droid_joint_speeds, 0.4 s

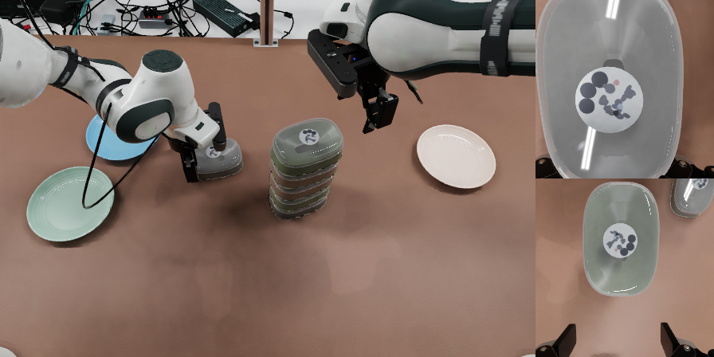R joints 18 7 21 -111 -2 117 -75, 457 -165 273, -1 0 -100, 91 42 0, 88. L joints -17 37 -18 -113 20 145 30, 505 192 1, -1 0 -100, -98 -21 1, 84. Camera 0 0 802, 51 0 -86, 1 -100 1

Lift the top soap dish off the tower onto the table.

[0.02, 0.07, 0.00, -0.06, -0.03, 0.13, 0.08, 0.01, 0.00, 0.00, 0.01, -0.01, 0.01, 0.02, 0.00, 0.00]
